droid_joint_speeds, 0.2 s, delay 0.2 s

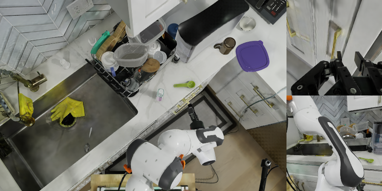R joints 4 30 -45 -139 126 112 -82, 508 -274 157, 87 12 -48, 39 44 81, 32. Camera 256 -7 1642, 21 0 -98, 0 -100 0

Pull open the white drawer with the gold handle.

[-0.14, 0.25, 0.29, 0.22, 0.38, -0.08, 0.07, 0.64]
